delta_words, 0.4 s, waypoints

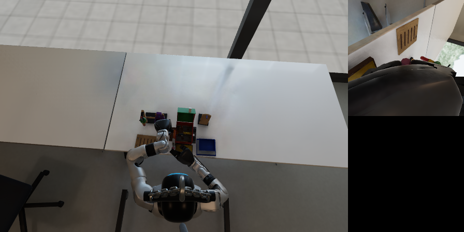R -1 1019 224, -73 54 41, -57 -82 6, 14, tips -29 72 132, -27 91 124, -56 38 53. L -24 969 327, 42 91 -4, 9 1 100, 13, tips 28 72 126, 28 92 123, 58 42 50. Camera 1137, 0 92 40, 100 0 0

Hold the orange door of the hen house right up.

R right 2 up 1 away 14 tipleft 1 close 14t500500500i500500500m500500500 L right 0 tipaway 0 close 13i500500500
